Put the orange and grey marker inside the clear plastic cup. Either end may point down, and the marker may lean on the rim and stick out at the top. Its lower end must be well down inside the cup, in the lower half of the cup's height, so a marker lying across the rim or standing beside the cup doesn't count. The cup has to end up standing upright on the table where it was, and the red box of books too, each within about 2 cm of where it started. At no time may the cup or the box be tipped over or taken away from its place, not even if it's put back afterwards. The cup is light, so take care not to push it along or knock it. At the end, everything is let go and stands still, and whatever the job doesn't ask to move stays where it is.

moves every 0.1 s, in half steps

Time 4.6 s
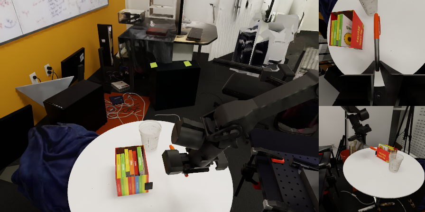C535 R527626358471593520594524525008

R471408542464556535492
R471416545464556535492
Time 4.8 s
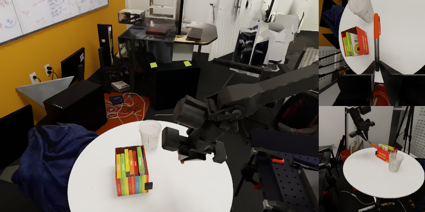C535 R525618362463592516593537502008

R467428548461556535492
R464434550460556533492
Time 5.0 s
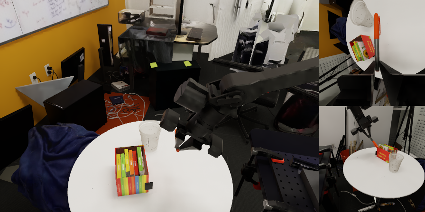C535 R523613366456589512586546478008

R462442554460554533492
R460446555458552534492
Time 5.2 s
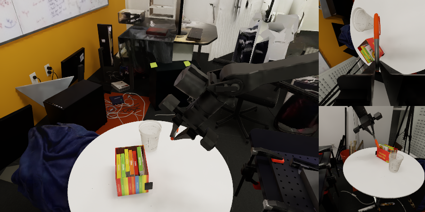C535 R519608371448585510574551456008

R460452560457550536492
R458458562455548537492
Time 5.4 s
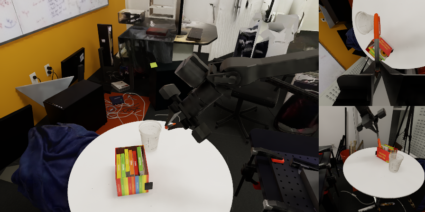C535 R515604377439579508558551436008

R454464567452546536492
R450466572452546536492
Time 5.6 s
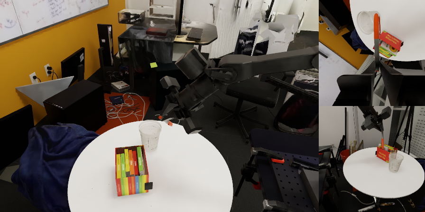C535 R511602383431572507539545420008

R446472580452542536492
R442478585451540537492
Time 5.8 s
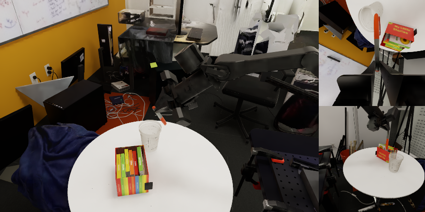C535 R505600390424564507521535409008

R445488578458530530492
R450492572464524525492
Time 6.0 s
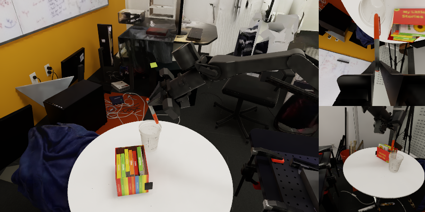C535 R499600398418557507507522403008

R464496550477514516492
R477498536486510512492
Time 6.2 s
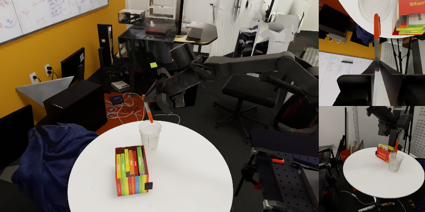C535 R496600402416554507501515401008

R489498515496504505492
R495498503
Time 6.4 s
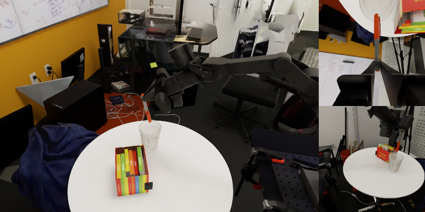C535 R495601404415552508500514401008

R500494500
hold
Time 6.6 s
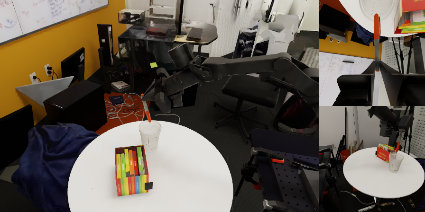C535 R495601403415552508500514401008

hold
R500508500
R500520500
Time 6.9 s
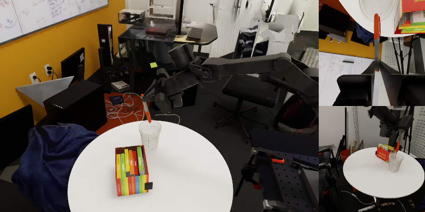C535 R495602403415552508500514401008

R502550503
R502574506
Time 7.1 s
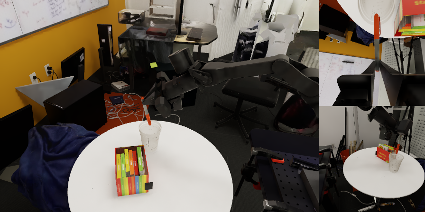C535 R495607404415552508500514401008

R505590507499502498492
R505590507
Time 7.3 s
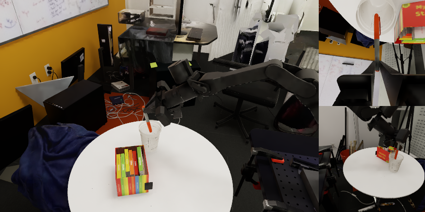C535 R496616404415553508499514401008

R503578505
R503568508
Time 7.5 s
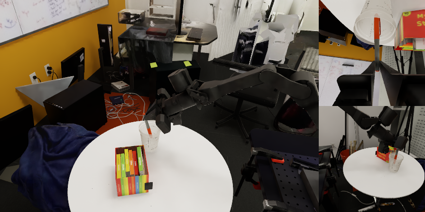C535 R496624405415553508499514401008

R503556505
R502546503500502500492
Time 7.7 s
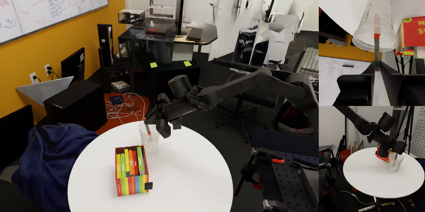C535 R497629405415553508499514401008

R501530502
R501520502
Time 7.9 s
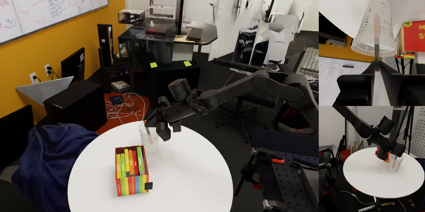C535 R497632405415553509499514401008

R501508502
hold
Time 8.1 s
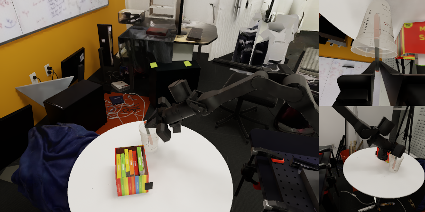C535 R497632405415553509498514401008

hold
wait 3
R500498500500500500522
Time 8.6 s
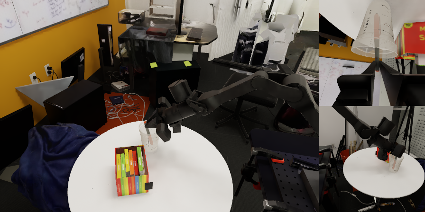C535 R497633405415553509498514401009

R500500500500500500522
R499500498500500500520
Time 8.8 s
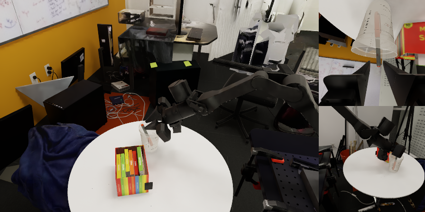C535 R497633405416553509498514401031

hold
hold
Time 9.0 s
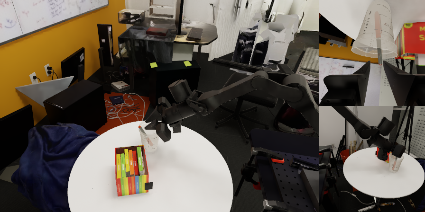C535 R497633405415553509498514401031

hold
R504490499
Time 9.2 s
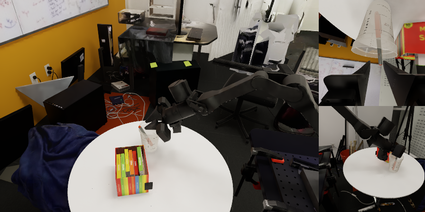C535 R497632405416553509498514401031

R509480496
R522460497
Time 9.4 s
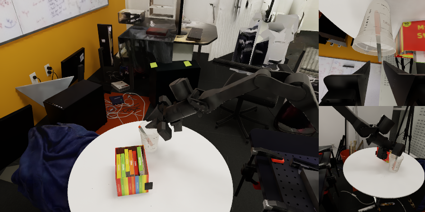C535 R498630405416553509498514401031

R531446495500502500500
R539430497
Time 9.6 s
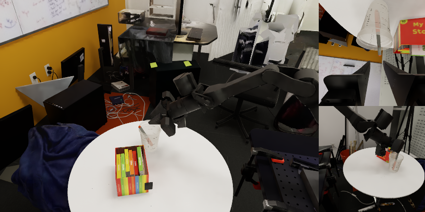C535 R502623405415553510498514401031

R543424494500504500500
R535446497
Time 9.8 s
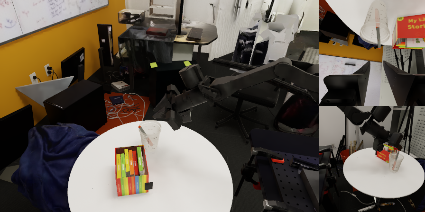C535 R505616404415552510497514401031

R522464497
R510486497
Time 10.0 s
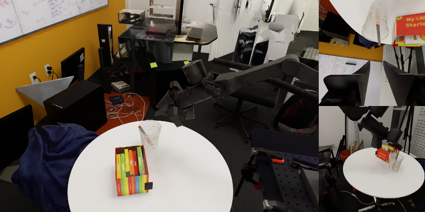C535 R507613404416553511496514401031

R504496499
hold
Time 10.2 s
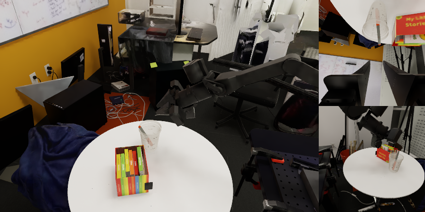C535 R507613404416553511496514401031

hold
hold
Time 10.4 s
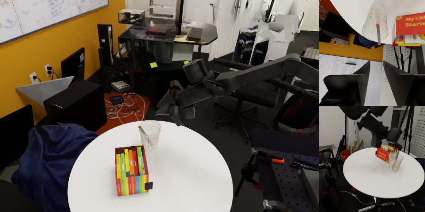C535 R507613404416553511496514401031

hold
hold
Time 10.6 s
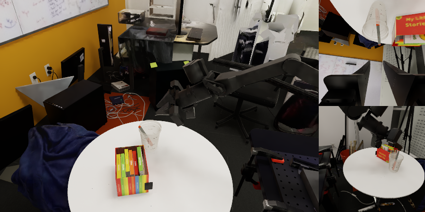C535 R507613404416553511496514401031

hold
hold
